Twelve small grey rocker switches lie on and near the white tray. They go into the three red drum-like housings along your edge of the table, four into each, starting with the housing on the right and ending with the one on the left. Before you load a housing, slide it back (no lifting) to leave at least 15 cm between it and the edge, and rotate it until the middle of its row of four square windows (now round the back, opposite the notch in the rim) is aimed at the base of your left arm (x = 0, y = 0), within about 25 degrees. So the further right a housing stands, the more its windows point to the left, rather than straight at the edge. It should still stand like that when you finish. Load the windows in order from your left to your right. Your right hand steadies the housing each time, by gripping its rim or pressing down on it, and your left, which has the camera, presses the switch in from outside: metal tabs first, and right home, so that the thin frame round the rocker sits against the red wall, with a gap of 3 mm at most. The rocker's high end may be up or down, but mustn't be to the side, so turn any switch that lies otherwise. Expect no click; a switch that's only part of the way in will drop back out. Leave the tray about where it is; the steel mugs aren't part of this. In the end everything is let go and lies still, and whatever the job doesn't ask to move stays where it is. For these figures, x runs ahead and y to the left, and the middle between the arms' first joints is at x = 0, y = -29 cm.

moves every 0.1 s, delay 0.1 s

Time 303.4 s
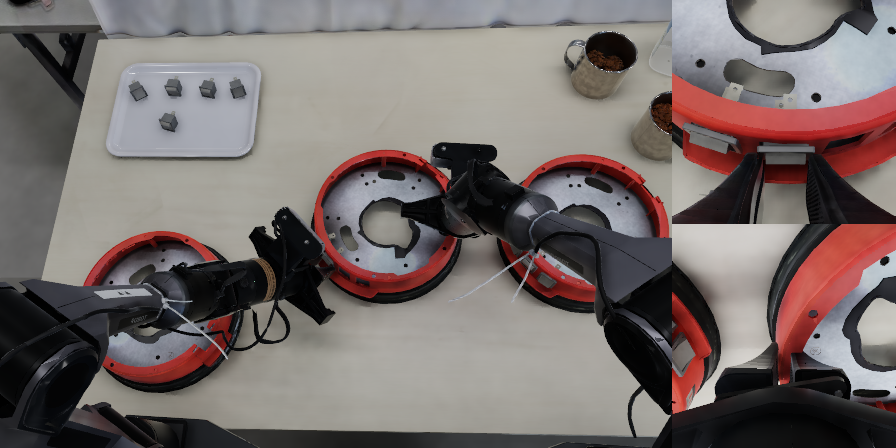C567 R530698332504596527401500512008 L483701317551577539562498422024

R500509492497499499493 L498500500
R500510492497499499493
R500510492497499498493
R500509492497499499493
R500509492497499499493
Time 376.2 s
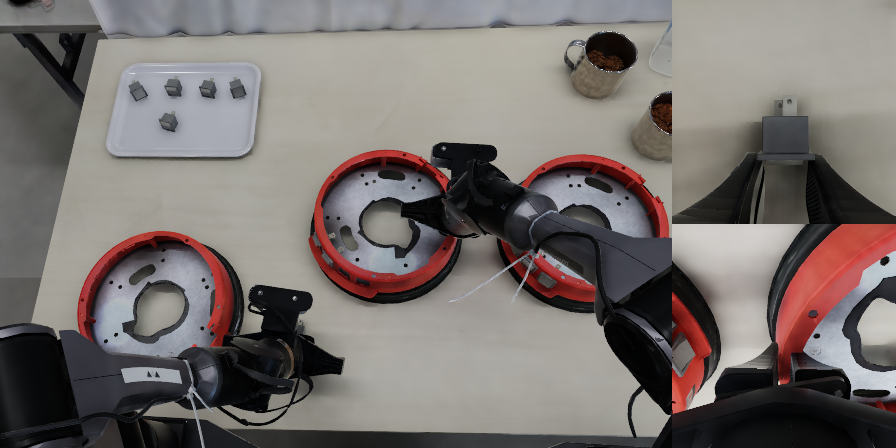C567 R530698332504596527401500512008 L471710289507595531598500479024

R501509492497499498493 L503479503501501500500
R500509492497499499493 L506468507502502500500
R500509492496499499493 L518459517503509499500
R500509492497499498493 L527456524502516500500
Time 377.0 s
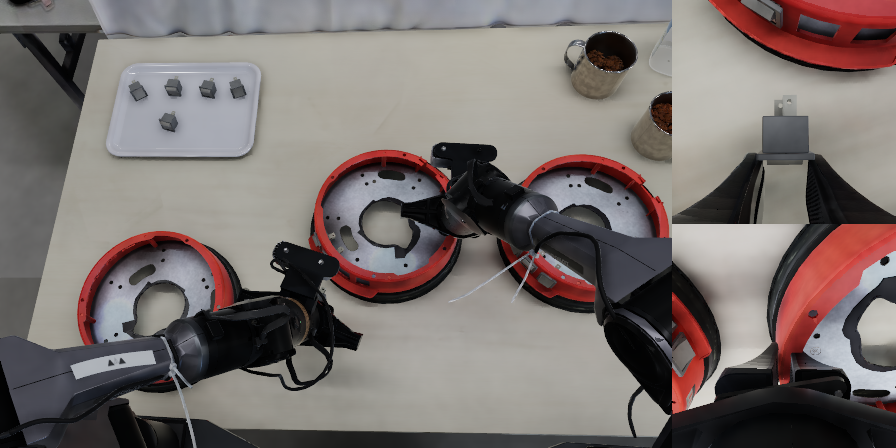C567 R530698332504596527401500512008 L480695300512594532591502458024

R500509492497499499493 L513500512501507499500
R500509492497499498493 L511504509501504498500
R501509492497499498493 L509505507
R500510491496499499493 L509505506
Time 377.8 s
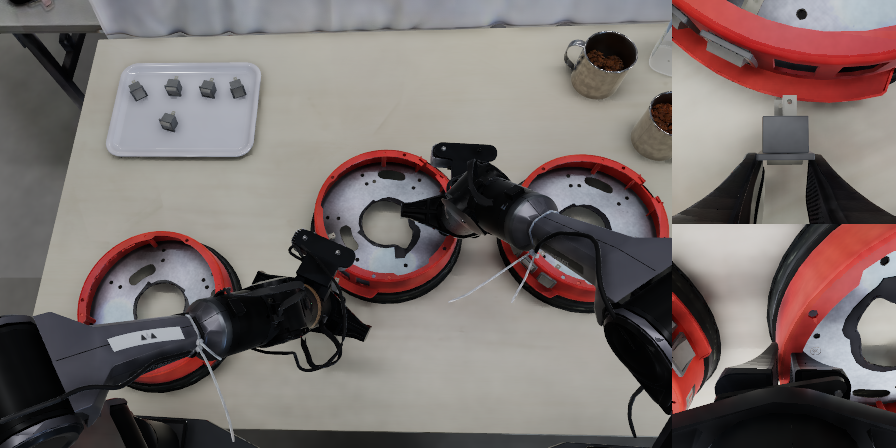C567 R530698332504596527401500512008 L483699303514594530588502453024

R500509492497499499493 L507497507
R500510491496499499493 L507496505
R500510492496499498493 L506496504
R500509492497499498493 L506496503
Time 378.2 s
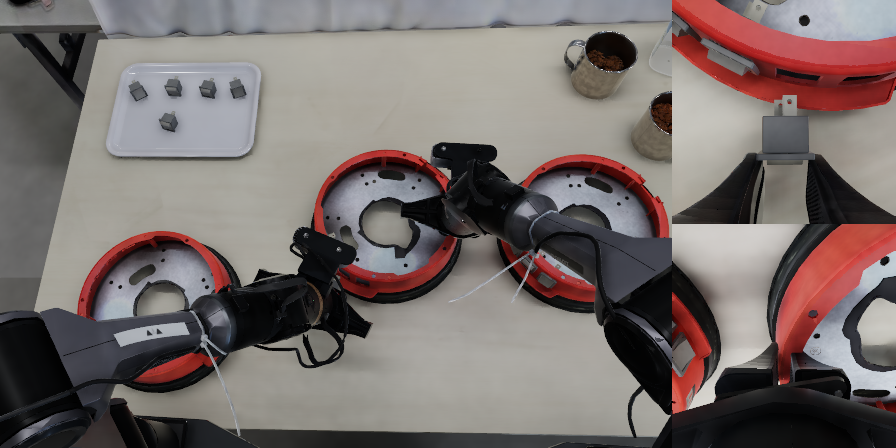C567 R530698332504596527401500512008 L483700304514594531589502454024

R501509492497499498493 L506496503
R500509492497499499493 L506496503
R500509492497499499493 L504497503
R500510492496499498493 L503498502
R500510492496499499493 L502499501
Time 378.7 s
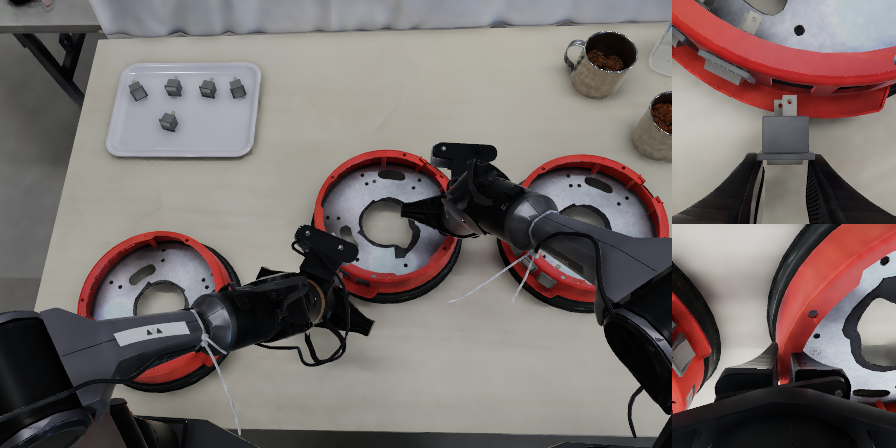C567 R530698332504596527401500512008 L484699305515594531588501453024

R500509492497499499493
R501509492497499498493
R500509492497499498493
R500509492497499499493
R500509491496499499493 L500500500499501499500
R500510492496499498493 L500499501499502498500
R500509492497499498493 L501499501499504498500
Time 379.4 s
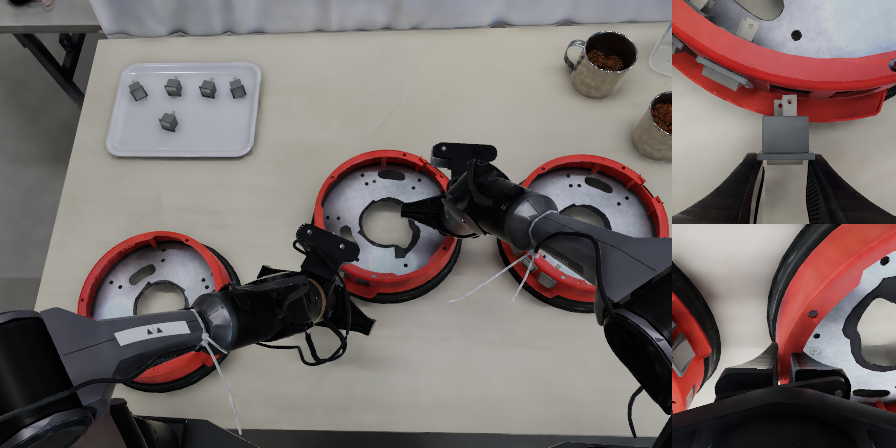C567 R530698332504596527401500512008 L485699305516594531588501452024

R500509492497499498493 L501499500498504498500
R500510492497499499493 L500499500499502499500
R500509492497499499493 L501499501
R500509491496499498493 L502499502
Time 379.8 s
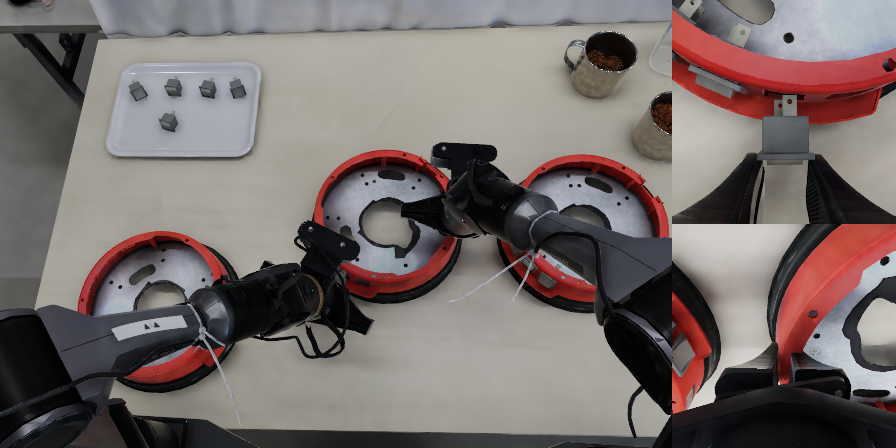C567 R530698332504596527401500512008 L485699305518594529586500448024

R500509492497499499493 L502498503
R500509492497499499493 L502500503
R500510492497499498493 L502502504
R500509492497499498493 L501502502
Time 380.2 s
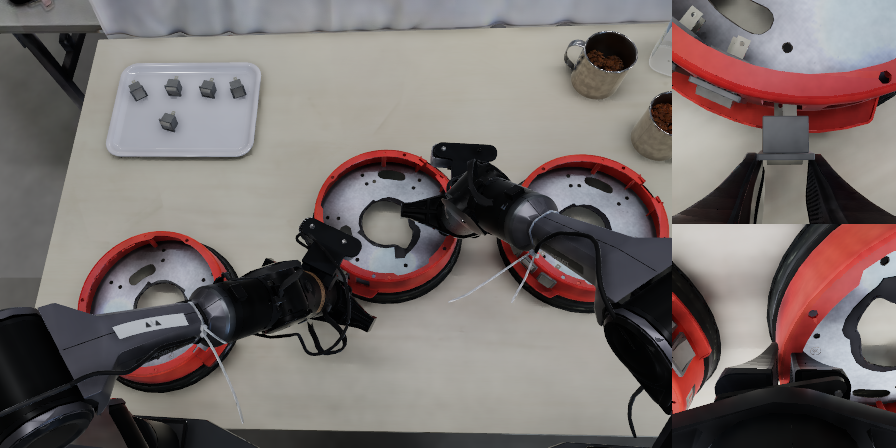C567 R530698332504596527401500512008 L486699306519594530586499449024

R500509492497499499493
R500509492497499499493
R500510491496499498493
R500509492497499499493
R500509492497499499493
R500510492497499499493
R500510492497499498493
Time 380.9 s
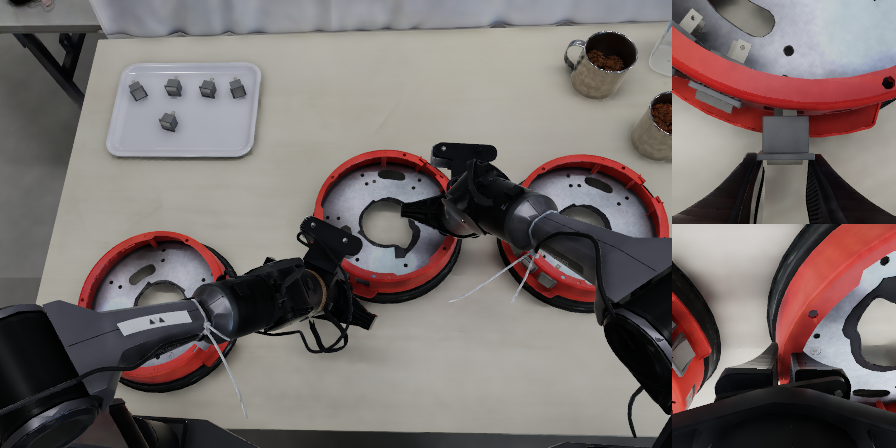C567 R530698332504596527401500512008 L486699307519594530586499449024

R500509492497499498493
R500509492497499499493
R500510491496499499493
R500509492496499498493
R500509492497499498493
R501509492497499498493 L500501500498499501500
R500510492497499499493 L499502500496498502500
R500510492496499499493 L499502500496498502500
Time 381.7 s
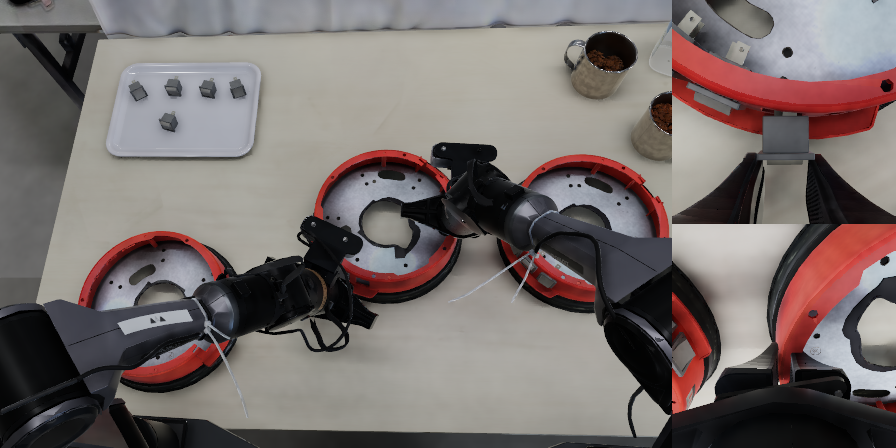C567 R530698332504596527401500512008 L487699307519594529586498450024

R500509491496499498493 L499502500497499502500
R500509492497499498493 L498501500
R501509492497499498493 L498501500
R500509492497499499493 L499499498
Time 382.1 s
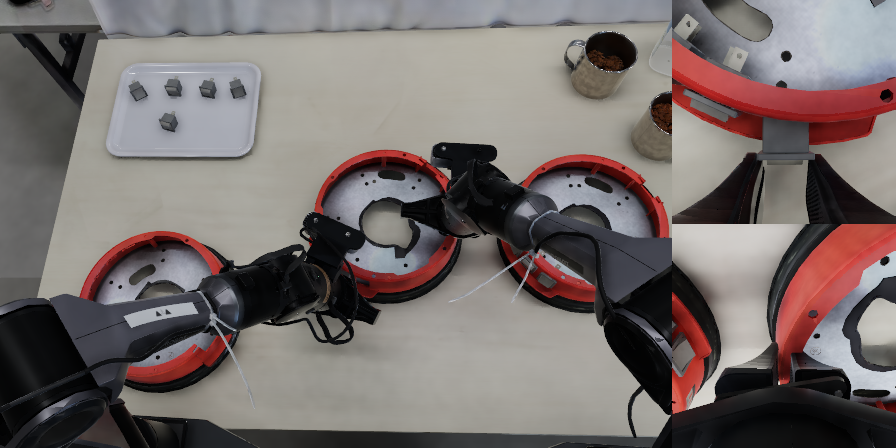C567 R530698332504596527401500512008 L487699308518595527587498451024

R500510492496499499493 L500498497
R500510491496499498493 L501498497
R500509492497499498493 L501497497
R501509492497499498493 L503496497
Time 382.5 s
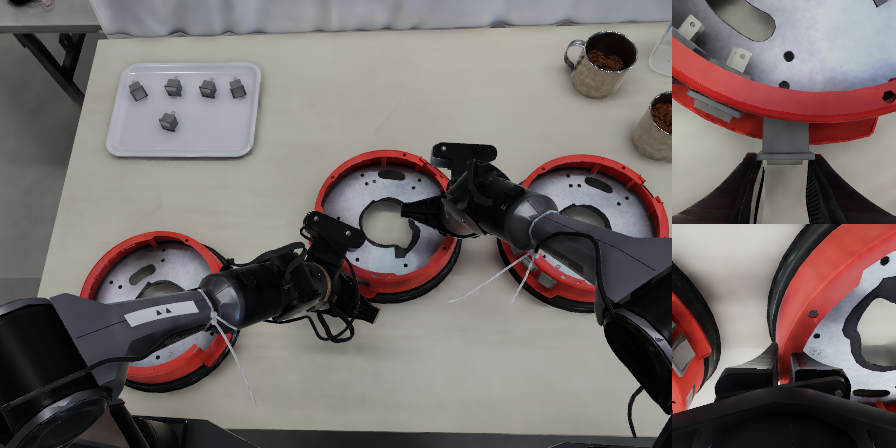C567 R530698332504596527401500512008 L487699308517595526587498451024

R500509492497499499493 L503496497
R500509492497499499493 L503497499
R500509492496499498493 L504498501
R500510492496499499493 L504499503
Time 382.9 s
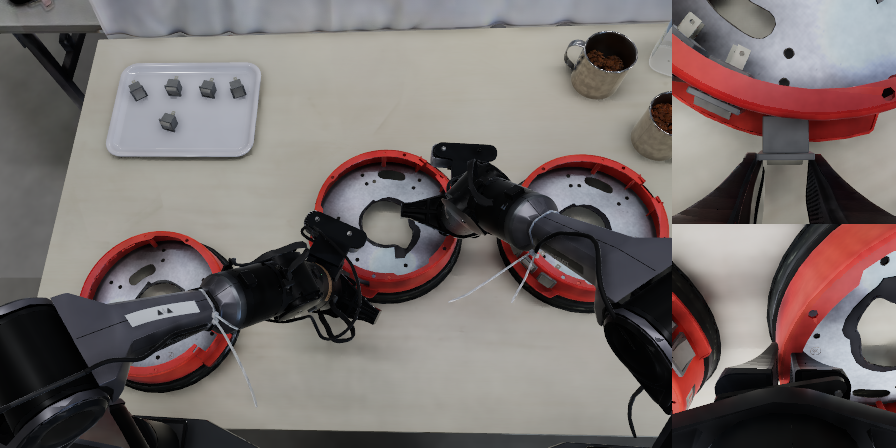C567 R530698332504596527401500512008 L487699307516595526587499451024

R500509492497499499493 L503500504
R501509492497499498493 L502500504
R500510492497499498493 L502500504
R500510492497499499493 L501502505505504497500
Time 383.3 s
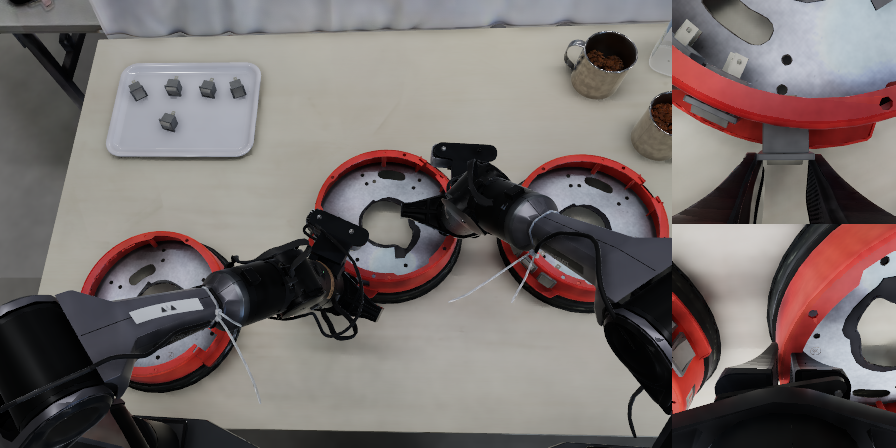C567 R530698332504596527401500512008 L487699308516595526587499451024

R500509492496499499493 L500503505508507495500
R500509491496499498493 L501503504510507494500
R501509492497499498493 L501502504509506494500
R501509492497499498493 L500501502506503496500
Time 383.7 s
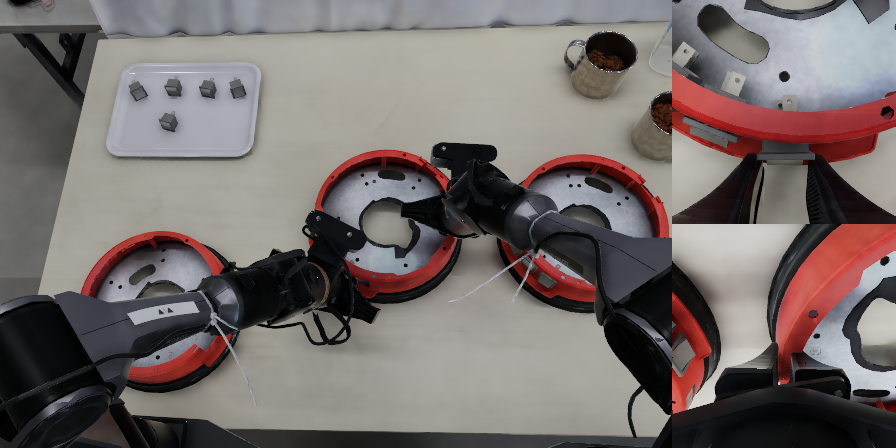C567 R531698332504596527401500512008 L488700310524591533583498445024

R500509492497499499493 L499501501504502498500
R500510491496499499493
R500509492496499498493
R500509492497499498493
